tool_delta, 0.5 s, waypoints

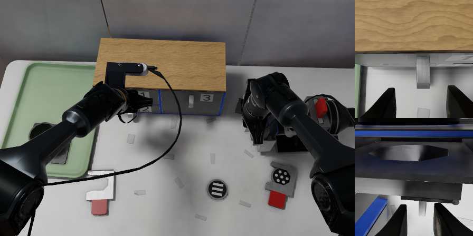R 187 833 410, 0 98 18, 4 18 -98, 21. L -140 811 454, 2 87 49, 100 0 -4, 40. Camera 956, 0 90 45, 100 0 0

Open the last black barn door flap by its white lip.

R500501505499500499479 L500500500500500500499
